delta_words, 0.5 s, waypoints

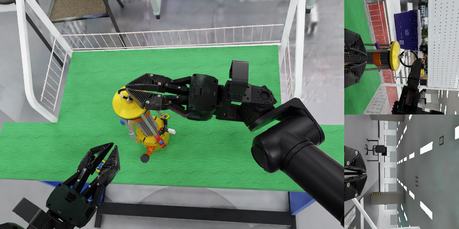R -178 565 306, -97 -24 11, 11 0 99, 5. L -240 659 216, 49 14 86, 87 0 -50, 11. Camera 874, -15 91 39, 99 16 0

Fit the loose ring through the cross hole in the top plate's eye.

R right 6 down 5 away 1 tipaway 2 cw 1 tipleft 18 close 5
